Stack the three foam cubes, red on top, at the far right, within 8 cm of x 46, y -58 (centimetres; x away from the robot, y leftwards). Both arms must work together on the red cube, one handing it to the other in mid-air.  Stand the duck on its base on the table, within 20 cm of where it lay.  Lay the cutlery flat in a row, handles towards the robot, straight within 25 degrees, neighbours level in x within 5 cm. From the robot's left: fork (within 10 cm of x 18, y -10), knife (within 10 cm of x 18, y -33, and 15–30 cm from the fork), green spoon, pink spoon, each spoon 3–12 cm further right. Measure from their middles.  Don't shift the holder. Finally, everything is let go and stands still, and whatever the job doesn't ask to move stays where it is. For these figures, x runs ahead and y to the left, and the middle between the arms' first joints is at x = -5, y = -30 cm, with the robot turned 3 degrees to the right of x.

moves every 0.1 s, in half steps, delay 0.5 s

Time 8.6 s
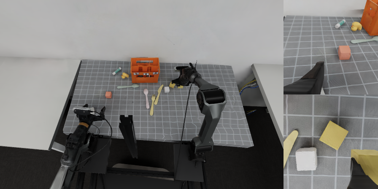C560 R570721394503596527600497498028 L437701345522536591598494479100

R516502573500496504490
R513498553
R509510531
R506520518
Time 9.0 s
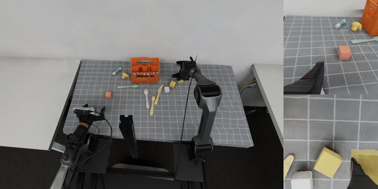C560 R572722405503596527600497498028 L437701345522536591598494479100

R503526514
R503520514
R504512518
R503504516506500503490
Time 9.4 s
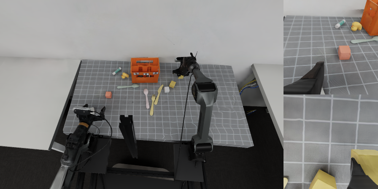C560 R574725415502596527600498500028 L437701345522536591598494479100

R503502514506500503490
R503500512
R503506508
R502510504
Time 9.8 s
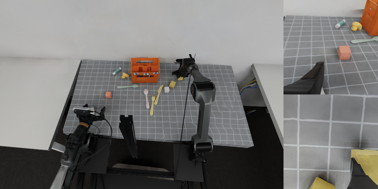C560 R575731415502597525600498500028 L437701345522536591598494479100

R502506502500502502514
hold
hold
R500496504502500502491
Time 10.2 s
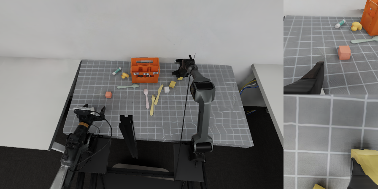C560 R575732417502596527600498501028 L437701345522536591598494479100

R500494504502500502491
R502494504502500502495
R502494502
R502494502
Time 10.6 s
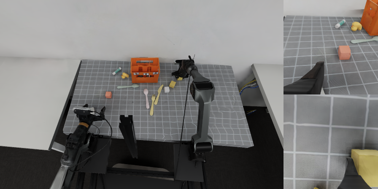C560 R575734417502596527600498501040 L437701345522536591598494479100

R502494502
R502494502500502502529
R502494502500502502529
R502494502500500502515
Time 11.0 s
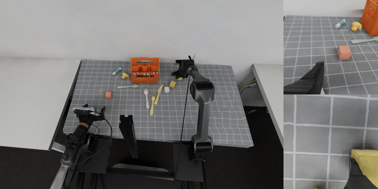C560 R575734417502596527600498501031 L437701345522536591598494479100

R500494502
R500494502
R502494502
R502494502
R500494502
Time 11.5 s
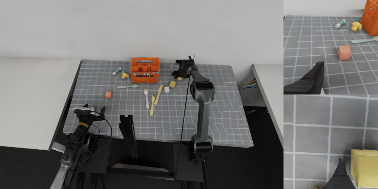C560 R575734417502596527600498500060 L437701345522536591598494479100

R500494502
R500494502
R500494502
R500494502
R502494502
R502496502
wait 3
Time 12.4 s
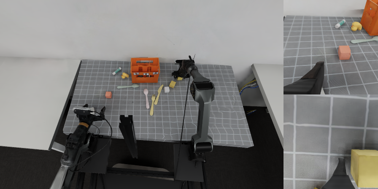C560 R575734417501596527600499501060 L437701345522536591598494479100

R500466500
R500434500
R489424491500510500500
R479422484502518502500
R463440471500530502500
R452458460498538500500
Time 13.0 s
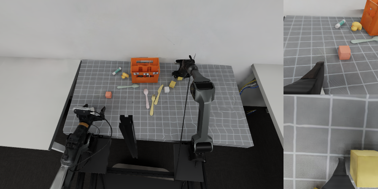C560 R575733417501596526600499501060 L437701345522536591598494479100

R451472448498544498500
R453476446498546498500
R459474445500546498500
R466474451502542498500
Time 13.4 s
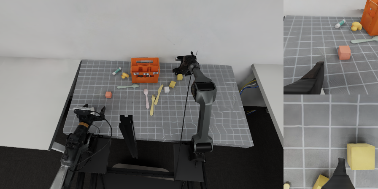C560 R573722415501596526600501492060 L437701345522536591598494479100

R479478464502530496500
R485496471504524496500
R490510475504520496500
R492512481504516496500
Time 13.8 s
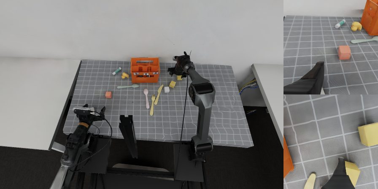C560 R563718407507597524595500468060 L437701345522536591598494479100

R495512492504508498500
R498510500
R500512502
R500514502
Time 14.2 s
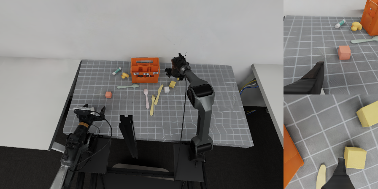C560 R560717402512597522588499453060 L437701345522536591598494479100

R500518500
R500520500
R502520500
R500516498
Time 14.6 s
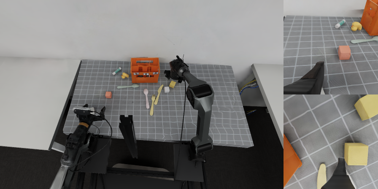C560 R559719401513597522587500450060 L437701345522536591598494479100

R500510498
R500508498
R500508498
R500508498
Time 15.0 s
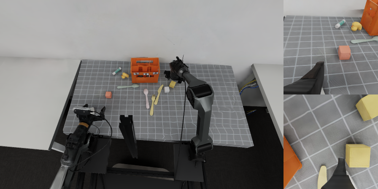C560 R559721401513596523586500450060 L437701345522536591598494479100

R500508498
R500508498
R500506498
R500506500
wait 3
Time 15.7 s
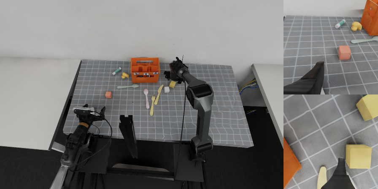C560 R559722401513596523586500450060 L437701345522536591598494479100

hold
hold
hold
hold
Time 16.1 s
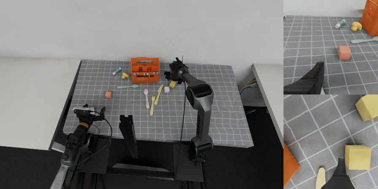C560 R559722401514596523586500450060 L437701345522536591598494479100

hold
R500518500
R500532500
R500538500
R500528500
R500522502
R498518502
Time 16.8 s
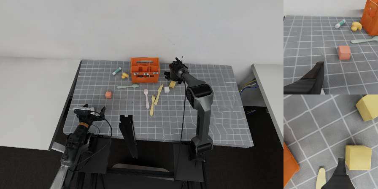C560 R559723401514596524587499450060 L437701345522536591598494479100

R498516502
R500516502
R500512502
R500512502
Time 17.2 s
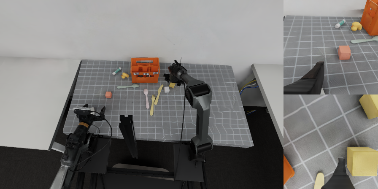C560 R559729401514596523587499450060 L437701345522536591598494479100

R500514500
R500510500500500500460
R500506500500500500460
R500502500500500500460
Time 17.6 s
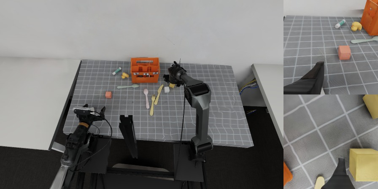C560 R559731401514596523587499450060 L437701345522536591598494479100

R500500500500500500474
R500500500500500500474
R500500500500500500474
hold
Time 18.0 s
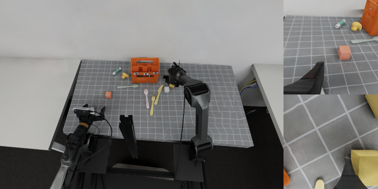C560 R559733401514596523587499450027 L437701345522536591598494479100

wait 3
R500472500
R500444500
R509430511500492500490
R514422523500482500490
R528432540498468502490
R540444549498460502490
R549452552498454502490
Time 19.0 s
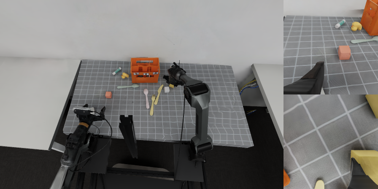C560 R559732401515596523587499450027 L437701345522536591598494479100

R548464546498452502490
R530478527496466502490
R526480524498468502490
R524480524500470502490
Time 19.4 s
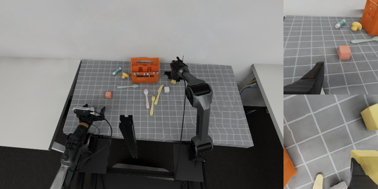C560 R563721407512596525593498463027 L437701345522536591598494479100

R526478526502470502490
R519492516502480502490
R511506509500488502490
R504514506500494502490
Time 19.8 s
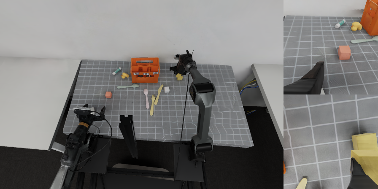C560 R570718413506596526599498484027 L437701345522536591598494479100

R501514506
R501512508
R503512506502498504490
R502514504
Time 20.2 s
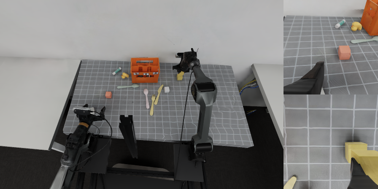C560 R574717416503596527600498497027 L437701345522536591598494479100

R502510504
R502504504
hold
R502496502
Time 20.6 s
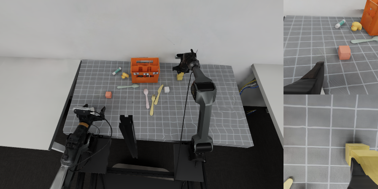C560 R574720417503596527600497499027 L437701345522536591598494479100

R500496502
R500496502
hold
hold
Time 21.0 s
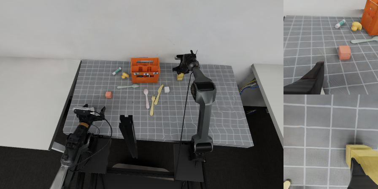C560 R574722417503596527600497500027 L437701345522536591598494479100

hold
hold
hold
hold
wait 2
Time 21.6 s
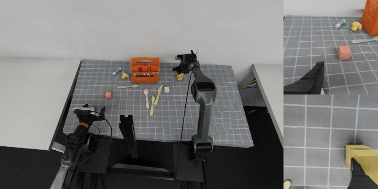C560 R574722417501596527600499500027 L437701345522536591598494479100

R502504502
R502510502
R502512502
R502516500
R500520498
R500520498498498500514
R500516498
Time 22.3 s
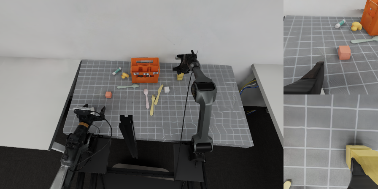C560 R574722417501596528600499500027 L437701345522536591598494479100

R500512498
R500508498498500500491
R502510498498500500491
R502510498498500500495
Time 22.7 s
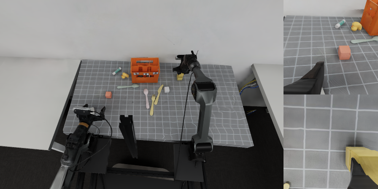C560 R574723418501596528600499500029 L437701345522536591598494479100

R500510498
R500508498
R500510498
R500510498498500500530
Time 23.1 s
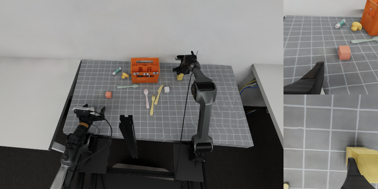C560 R574723418501596528600499500032 L437701345522536591598494479100

R500508498498500500530
R500508498498500498516
R500510498
R500510498
R500508498
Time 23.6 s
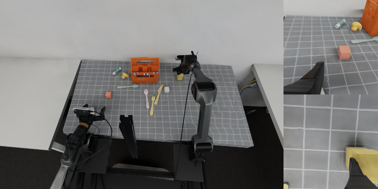C560 R575723418501596528600499500044 L437701345522536591598494479100

R500508498
R498508498
R500508498
R500508498
R500508498
R500508498
R500508498
R500506498
R498504498
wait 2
R500472498 L502498500493504511500
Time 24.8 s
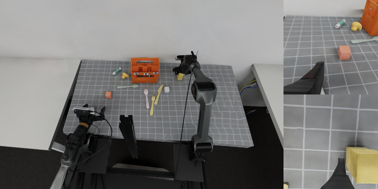C560 R575724418501596528600499500060 L437701345522536591598494479100

R500442498 L502496500484510521500
R500438498 L502496500484510521500
R511430507512506497500 L502496502480512526494
R521428514520514494500 L502496504477516532494
R534432521531520491500 L501494508475518538494
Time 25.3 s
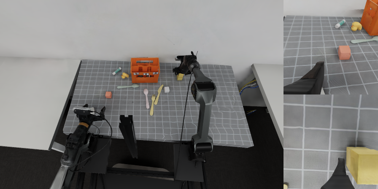C560 R574724417501596527600499501060 L437701345521536591598495479100

R542440526537524489500 L501494510475520540500
R541444529543524490500 L499498514473520540500
R539442529545524492500 L499498516473520540500
R528434528550518498500 L500500518473522540495
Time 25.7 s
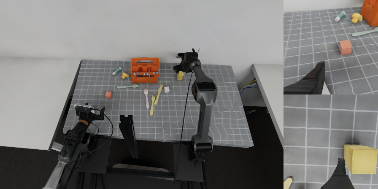C560 R575716418502595530600498498060 L438700346521549585596505473095

R518426525552514500500 L500500518475522540495
R506422520553508506500 L500500522475522540494
R495420514553504509500 L500502524475522540500
R478422504552496516500 L498504528475522540500
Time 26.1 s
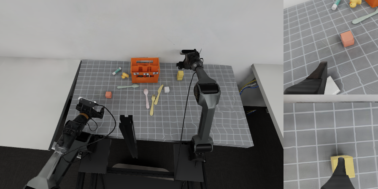C560 R582709421513587547598494484060 L438700348517565574590521461092

R466424497550492518500 L500504528475522540500
R453428486544486522500 L501506530475522540495
R442432477540480527500 L501508532477522540495
R431440466535476529500 L501510534477522538494
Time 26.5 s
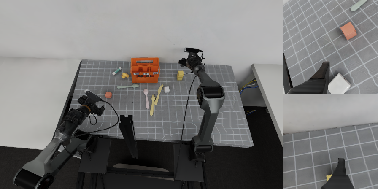C560 R583700424516572567597501476060 L438699351510578562579532447084

R426446460529474532500 L501510534477522538500
R447458468520482524500 L500508524484516527500
R447466464514482525500 L502508522484516527500
R442470455512478523500 L502510526482518530500
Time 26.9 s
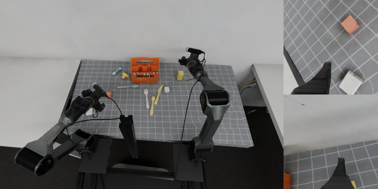C560 R577692423504555583597517484060 L438700356499586551563540433080

R446472456512480521500 L502508524484516527500
R444474453508478523500 L502512524484516527495
R439476445506476526500 L502514526484516529495
R443480447504478524500 L502512524486514527500
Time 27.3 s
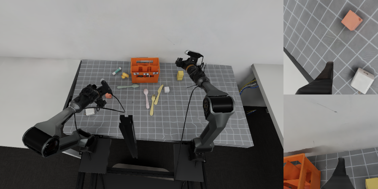C560 R567687417487545588594533498060 L438702361489590541549541423076

R443482443502476524500 L504512526484516529500
R442484437500476524500 L504514526484516529500
R445484439500476522500 L504514526484516529500
R446488434498476522500 L504516526484516529494
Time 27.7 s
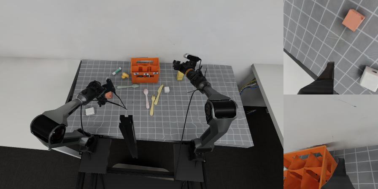C560 R558685409471539587589546509060 L440704366480591535535540416072

R446488430496476522500 L506518526484516529494
R450490430494476523500 L506518524486516529500
R450490428492476523500 L506520526484516529500
R449492424492476523500 L506520526485516531500
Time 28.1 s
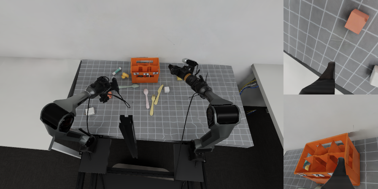C560 R549684400455535582580557519060 L441707371470590530522537410072

R454492428492478521500 L506518526484516529500
R457494425490476521500 L506526520484514527495
R459496419486476519500 L503532516482512526495
R461496423486478519500 L501534512482510522500
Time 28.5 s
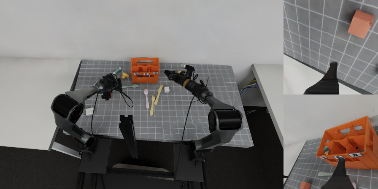C560 R541684389441532574569567525060 L442710375460588526509533406067

R463496421485478517500 L498536504481506518500
R463496417486476519500 L496536500481504514500
R467496421485478517500 L494534497483502510500
R469496422483478517500 L494520495489500507500
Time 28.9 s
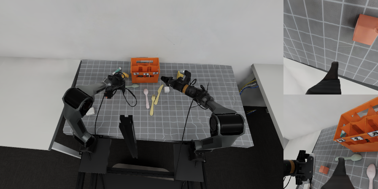C560 R534684376429530564557577528060 L444715380451584523497525403062

R474494430485482515500 L494510495492498505500
R478496436487484513500 L494502497
R483496445489486511500 L494500495
R487494463493490507500 L493500493
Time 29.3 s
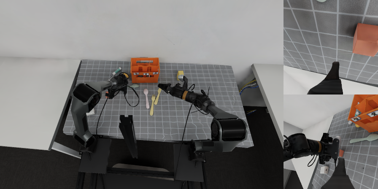C560 R529685364419528552546585526060 L445722381446582517492515402062

R484496473495492506500 L493500493
R482496477496494504500 L493500493
R480498480498494504500 L493500493
R483496483499496506500 L494500495
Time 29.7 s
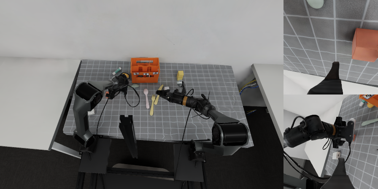C560 R525685353413526542537590521060 L445723381446582516492514401062

R485494489499496506500 L496500496
R485494491499498506500
R485496489499498506500
R489496493499498506500
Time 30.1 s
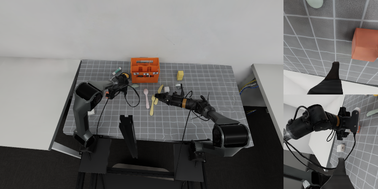C560 R523686349411526537535592520060 L444723380445582515492513401062

R494498499
R496496500
hold
hold
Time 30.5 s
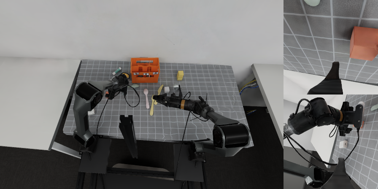C560 R520685347409525534533592519060 L444723380444582514492512401062

hold
hold
hold
hold
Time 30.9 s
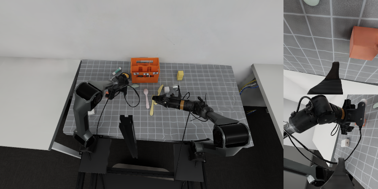C560 R520685346409525534532593519060 L444723380444582514493512401062

hold
hold
L500514502494498501500
L498528502490498503500
